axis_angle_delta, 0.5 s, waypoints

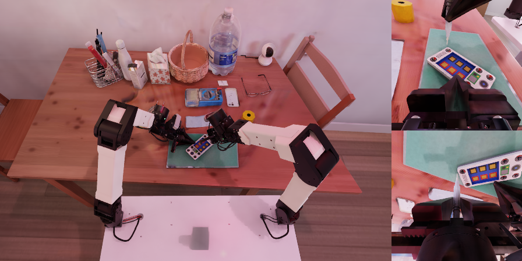R 319 -69 87, 50 16 -85, -39 92 -5, 11. L 310 23 25, -21 -89 -41, -97 15 17, 0. Camera -165 32 923, 51 -2 -86, -1 -100 2

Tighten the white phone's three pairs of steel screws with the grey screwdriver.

right position: 0.5 1.5 0.7; rotation: 0.07 0.02 1.00 25.6; gripper: 0.0
left position: 0.2 0.3 -0.8; rotation: 0.93 -0.25 0.27 2.2
